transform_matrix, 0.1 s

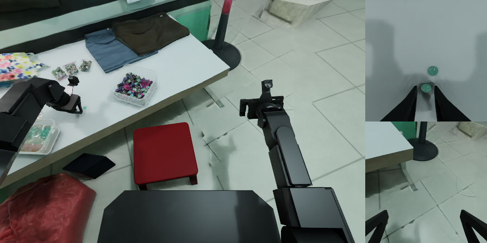R 611 -264 80, 85 -7 -52, 0 -99 14, 99. L 604 466 18, 14 -2 -99, -21 -98 -1, 25. Base. Camera 219 25 588, 50 0 -86, 0 -100 0
right matrix: 0.521 0.002 0.854 0.611 0.123 -0.990 -0.072 -0.264 0.845 0.143 -0.516 0.080; gripper: 0.099
left matrix: 0.968 -0.211 0.136 0.604 -0.211 -0.977 -0.016 0.466 0.137 -0.014 -0.991 0.018; gripper: 0.025
base: 0.000 0.000 0.000

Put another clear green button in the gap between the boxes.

right matrix: 0.522 0.002 0.853 0.611 0.123 -0.990 -0.073 -0.264 0.844 0.143 -0.517 0.080
left matrix: 0.967 -0.219 0.133 0.606 -0.218 -0.976 -0.019 0.459 0.134 -0.010 -0.991 0.016; gripper: 0.027
